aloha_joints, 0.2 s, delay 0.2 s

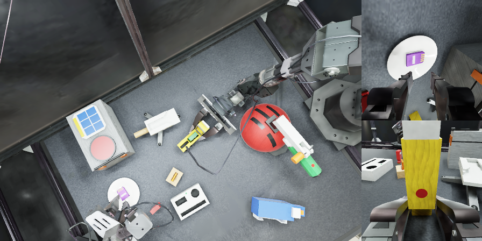R joints -43 39 34 -57 -72 15, 177 -24 21, -19 97 -15, 98 19 1, 29. L joints 2 -24 68 51 38 -44, 122 263 60, 51 -25 -83, 86 17 48, 24. Camera 131 52 753, 15 -8 -99, -51 -86 0
[0.037, -0.411, 1.194, 0.890, 0.668, -0.762, 0.45, -0.745, 0.676, 0.600, -0.994, -1.253, 0.264, 0.55]

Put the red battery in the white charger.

[0.096, -0.426, 1.023, 0.392, 0.650, -0.354, 0.45, -0.745, 0.676, 0.600, -0.994, -1.253, 0.264, 0.00]
